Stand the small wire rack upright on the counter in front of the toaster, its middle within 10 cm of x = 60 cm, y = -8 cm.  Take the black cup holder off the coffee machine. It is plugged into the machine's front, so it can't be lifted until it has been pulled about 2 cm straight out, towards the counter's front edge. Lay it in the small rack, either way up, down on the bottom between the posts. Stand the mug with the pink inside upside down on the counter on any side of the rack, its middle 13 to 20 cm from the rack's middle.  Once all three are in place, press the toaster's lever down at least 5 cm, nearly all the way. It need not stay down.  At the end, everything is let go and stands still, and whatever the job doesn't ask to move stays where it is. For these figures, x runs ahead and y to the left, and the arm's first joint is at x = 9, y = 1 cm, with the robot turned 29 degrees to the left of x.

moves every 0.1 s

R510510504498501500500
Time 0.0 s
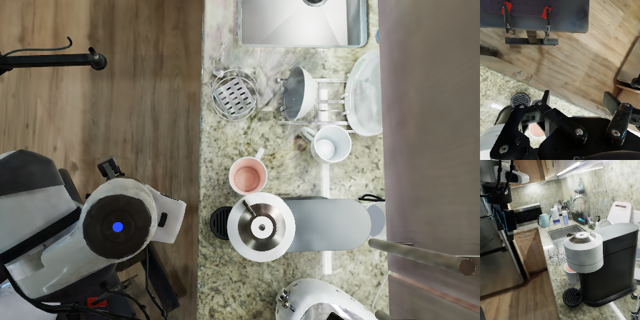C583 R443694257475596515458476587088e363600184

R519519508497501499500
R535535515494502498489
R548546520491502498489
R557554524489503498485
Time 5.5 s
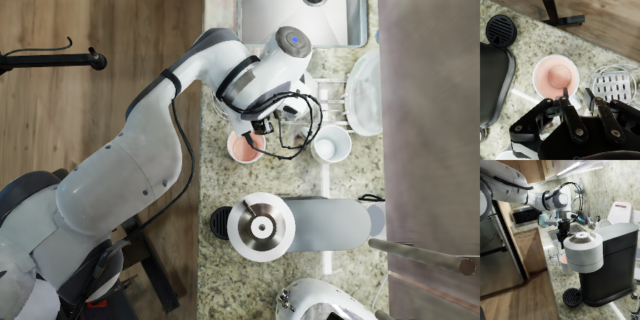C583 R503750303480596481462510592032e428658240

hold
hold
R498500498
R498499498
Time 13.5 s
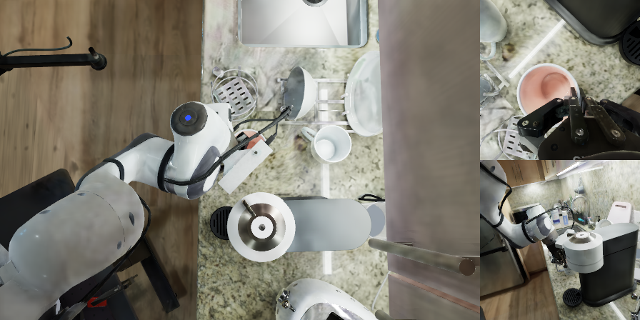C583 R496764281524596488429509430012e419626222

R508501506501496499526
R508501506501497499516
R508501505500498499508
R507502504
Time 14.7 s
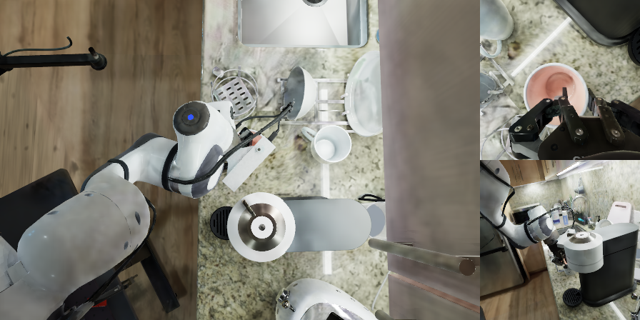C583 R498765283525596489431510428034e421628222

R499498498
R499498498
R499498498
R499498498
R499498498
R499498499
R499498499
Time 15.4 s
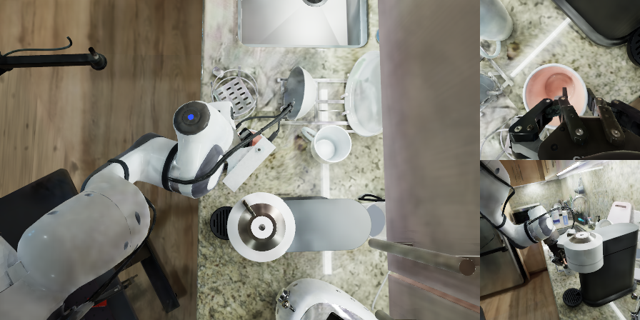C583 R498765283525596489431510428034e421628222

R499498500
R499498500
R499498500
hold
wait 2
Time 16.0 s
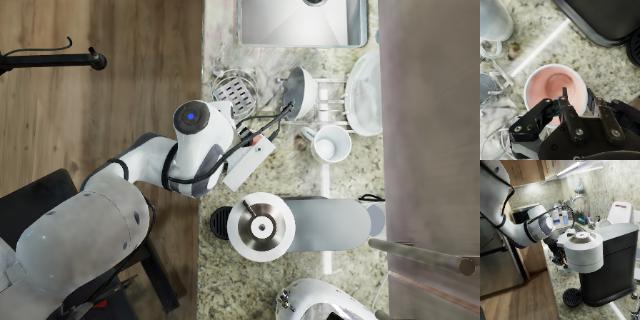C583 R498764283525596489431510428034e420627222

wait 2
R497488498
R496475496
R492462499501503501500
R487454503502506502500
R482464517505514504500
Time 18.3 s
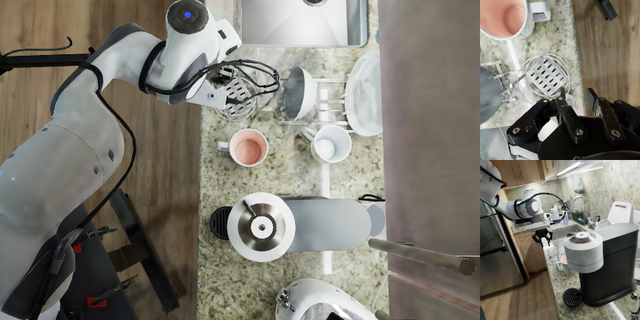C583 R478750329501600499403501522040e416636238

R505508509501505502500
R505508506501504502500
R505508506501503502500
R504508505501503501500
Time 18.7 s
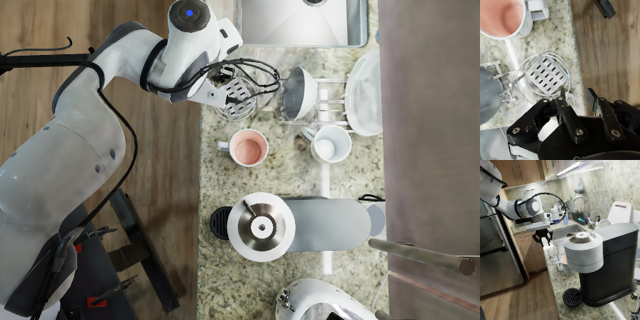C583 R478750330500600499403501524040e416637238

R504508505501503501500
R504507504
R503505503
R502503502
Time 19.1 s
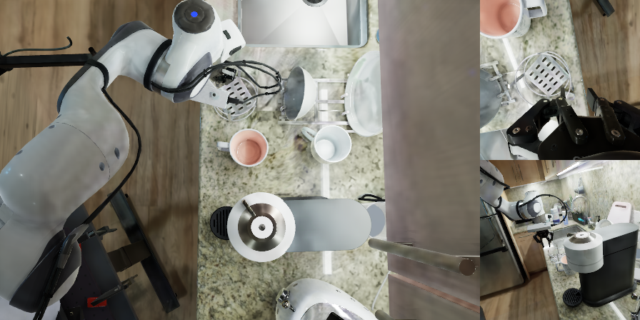C583 R479752331499600500404499526040e417639239

hold
hold
hold
hold
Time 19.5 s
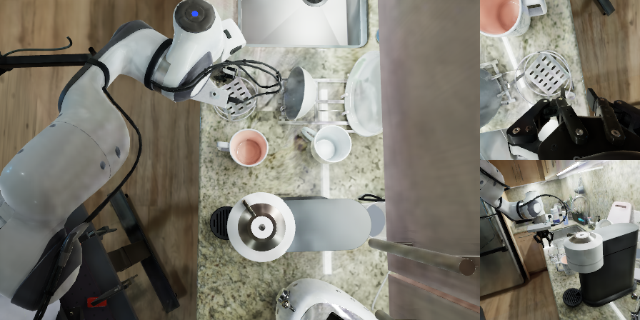C583 R479752332499600500404500527040e417639240

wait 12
R500512498
R500522498
R501525498
R502529502
R503528504
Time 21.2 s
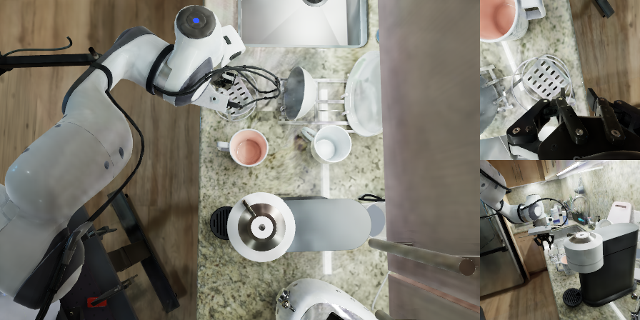C583 R478757330499600499404499527040e417641240

R503527505
R504524506
R504518506
R504516506
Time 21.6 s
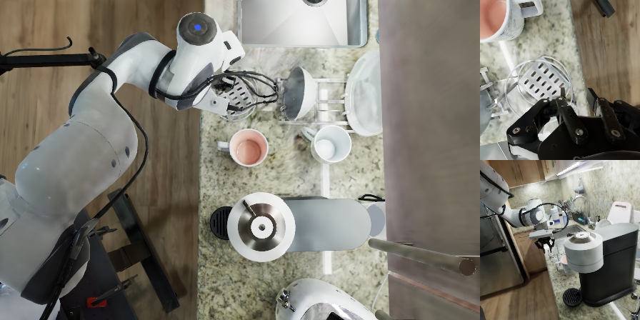C583 R478762329498600499404499527040e418643241

R504515507
R505515507
R505516507
R505515507
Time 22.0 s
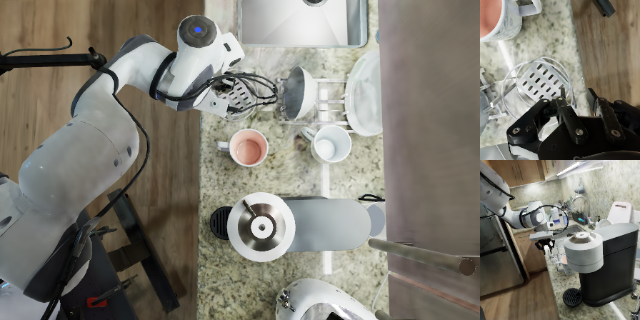C583 R478765329498600499404498527040e418644242

R505513507
R505510507
R506508507501500498460
R506507507501500498460
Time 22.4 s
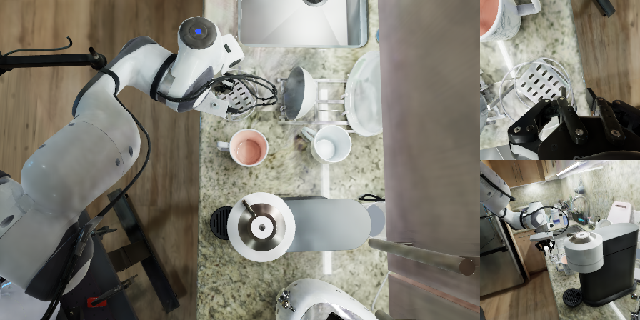C583 R478766329498600499404498527032e419645242

R506507507501500498463
R505507508501500499472
R505506507501500499482
R504505506501500499491
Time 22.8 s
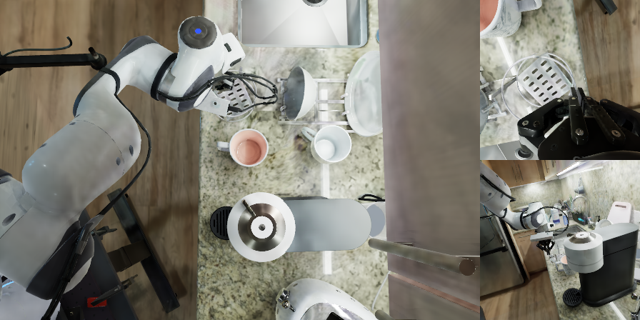C583 R479766330499600500404499527007e419645242

R502506503500499500493
R501506501500499500493
R501505500500499500493
R500505500
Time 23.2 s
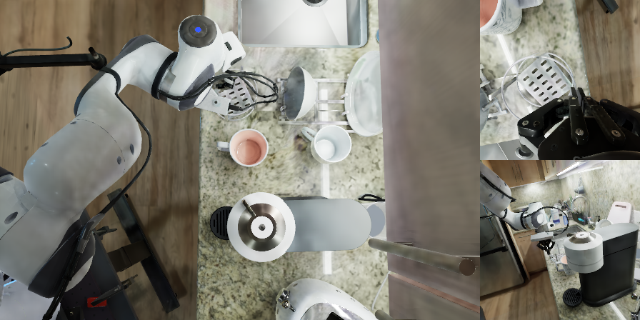C583 R479766331500600500404500527007e419646243

R500505499
R499505499
R499505499
R499505499
R499505499
R499505499
R499505499
R499505499
R499505499
R499505499
R499505499
R499496499
R499488499
R496469499500501501493
R492450498500503501493
R485431496500507501493
R476417491499510502493
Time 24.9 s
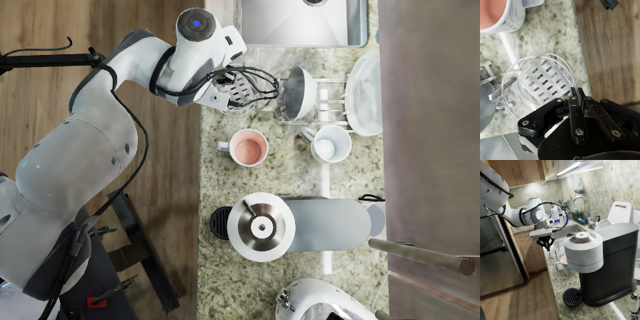C583 R480758333501600501405501530007e417642241

R469420476498513502493
R464430462498514503493
R463450441498517503493
R463466425498519503493
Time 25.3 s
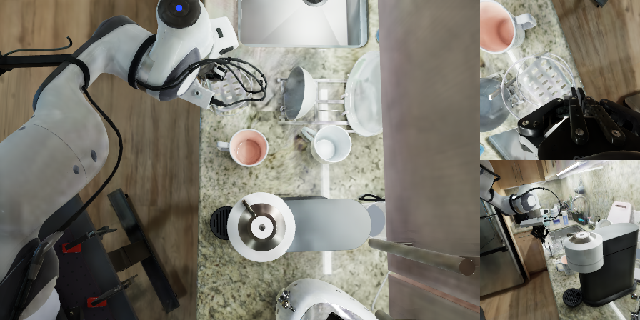C583 R476742331502600502409501541007e412631237

R464478412498521503493
R465484407500522502493
R465486405501523501493
R463486405501523501493
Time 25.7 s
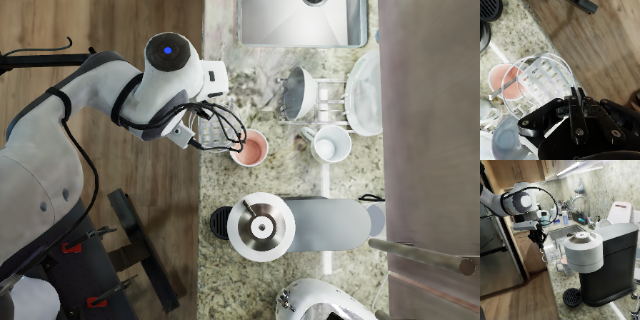C583 R470740307500600499421500562007e404617225

R463485406501523500493
R464485408501523500493
R468487410502523500493
R472489411502523500493
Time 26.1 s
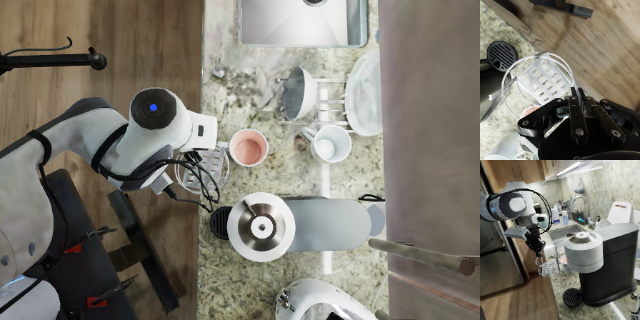C583 R464740283499600498437501578007e396608213

R477492412502523500493
R481494413502523500493
R487496415502523499493
R491498417502523499493
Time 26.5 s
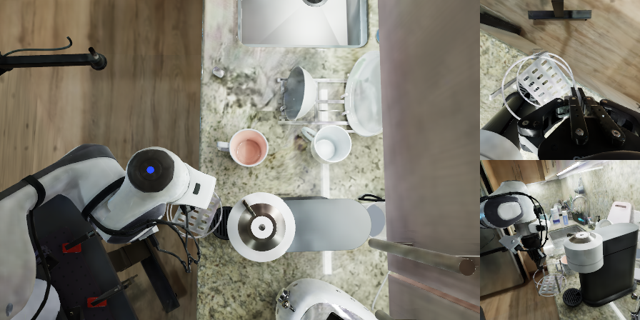C583 R464741259499600498457501590007e390603203

R496501419503523499493
R499502421502523499493
R504505424502522499493
R508506427502521499493
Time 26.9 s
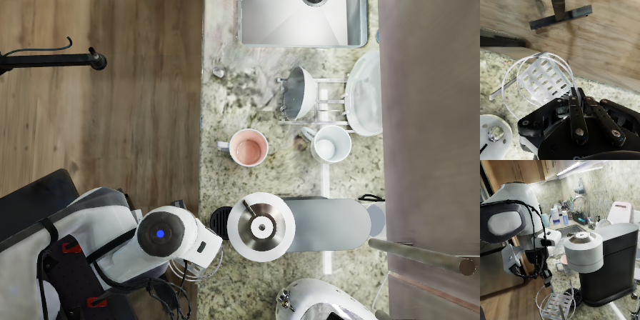C583 R468745236499600499479501598007e388602197

R513509430502519499493
R517511433502518499493
R523515437501516500493
R528519440501514500493
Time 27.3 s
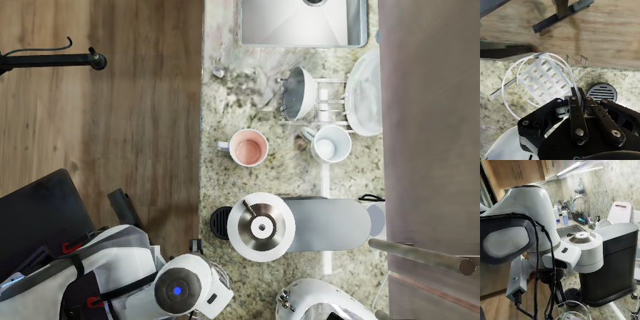C583 R474748217500600499496501600007e391603194

R534522443501513501493
R540523445502512501493
R541522450502510501493
R539521455501509500493
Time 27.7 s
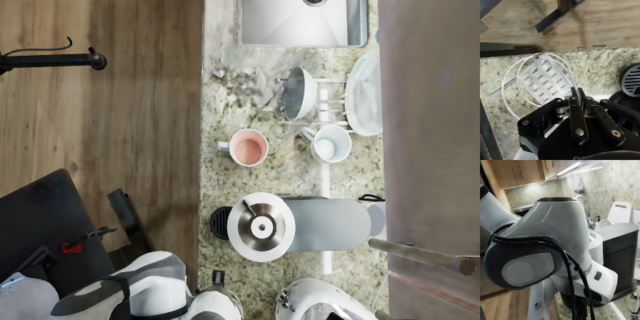C583 R486755197500600499511501599007e403607195

R533517464501507500493
R527514471501506500493
R518509481502504500493
R512504488502502500493
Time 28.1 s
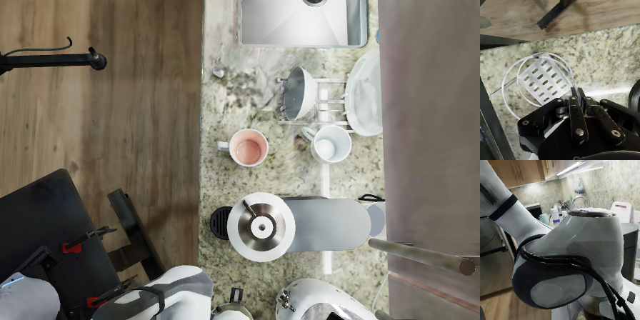C583 R494761188500600498518502598007e412612195

R506500494
R502497499
R499495501
R498495501
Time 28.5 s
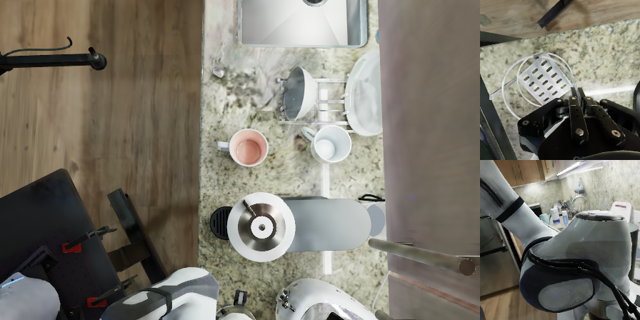C583 R496761187500600498519502598007e414613195

R497495502503500500493
R497495501503500500493
R497495501
R497495502
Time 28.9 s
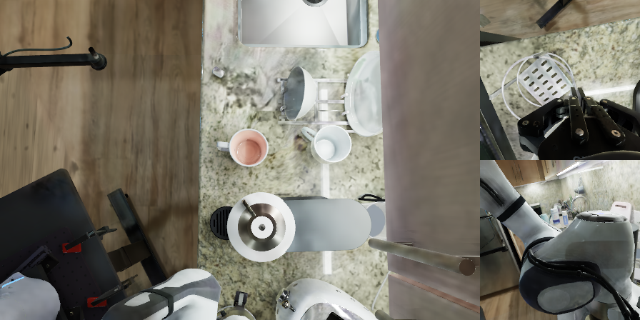C583 R496761186500600499519501598007e414613195

R497495503
R497495503
R496496503
R495498501
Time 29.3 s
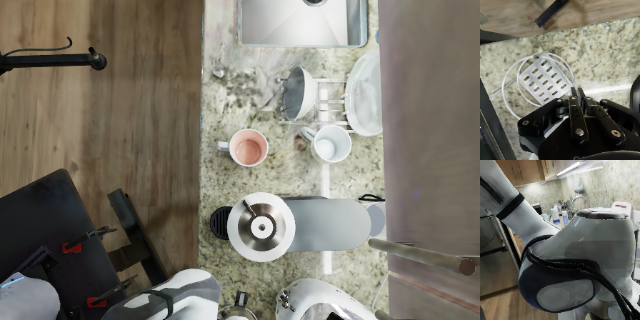C583 R497760187501600500519499598007e413613195

R494499501
R494500500
R496500500
R498500500
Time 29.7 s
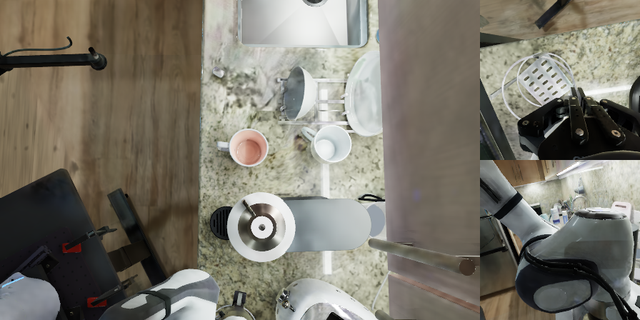C583 R495760187500600501519499598007e412612194

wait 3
R501505499
R501509499
R501511500
R501514500
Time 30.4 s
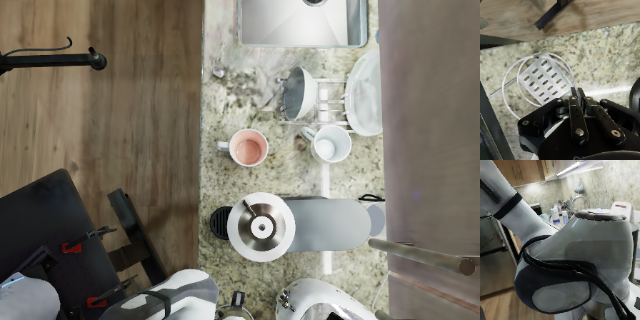C583 R494761187500600501519499598007e413612194

R503513499
R504515499
R506516498
R507516498
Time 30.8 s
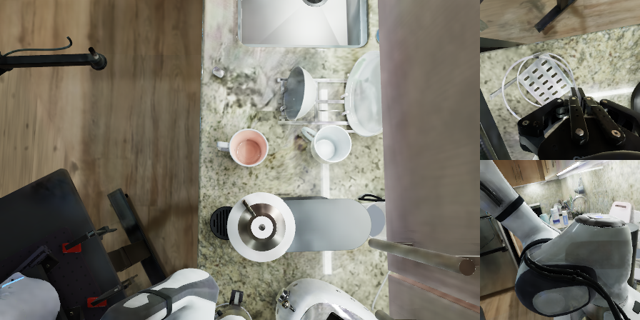C583 R493763188498600501519499598007e413613194

R508514498499499498525
R509512498499499498525
R510510498499500498524
R510509498499500498515
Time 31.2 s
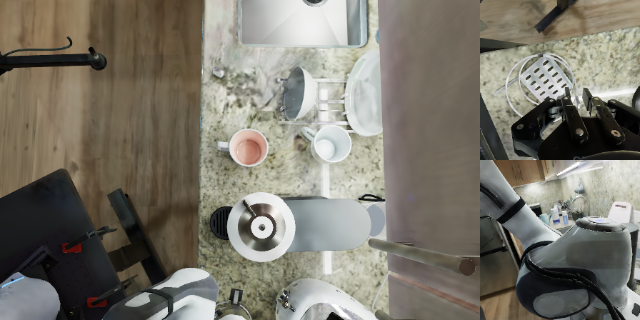C583 R492764188498600501519499598029e414614194

R510509498499500498506
R510509498
R509509499
R507508499
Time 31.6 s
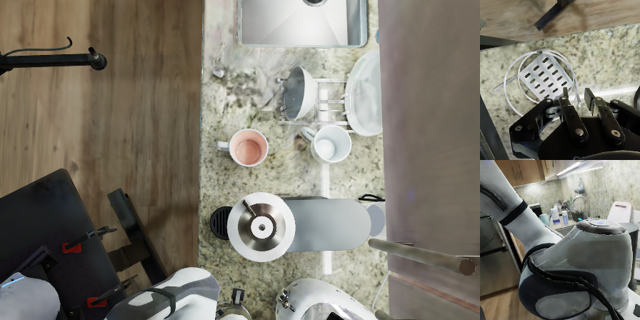C583 R494765187499600501519499598032e415614195

R505505499
R503502500
hold
R500498500
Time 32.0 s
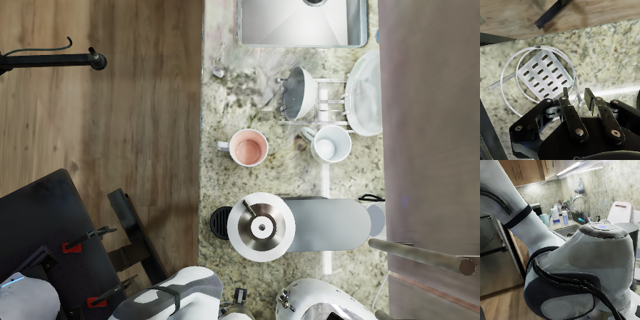C583 R495767187500600500519500598032e417616195

R499497500
R498498500
R498498500
R498498500
R498498501
R498498501
R498498501
R498498501
R498498501
R498498501
R497499500
R497499500
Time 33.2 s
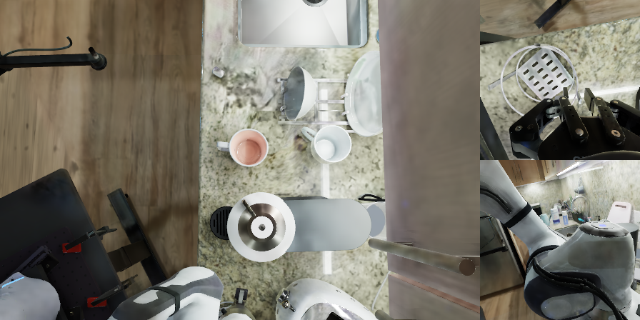C583 R496766187500600501519499598032e417616195

R497500500
R497500500
R498500500
hold
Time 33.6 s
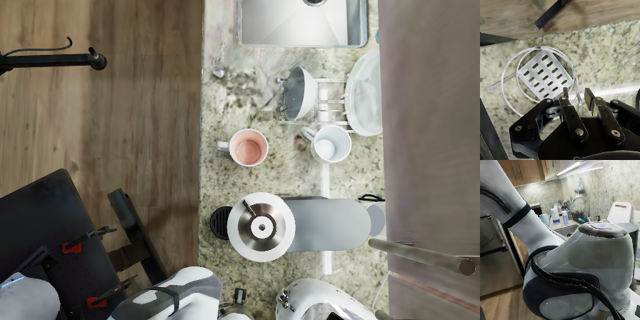C583 R495766187500600501519499598032e417615195

hold
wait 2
R500485500
R500471500
R496457504497497499500
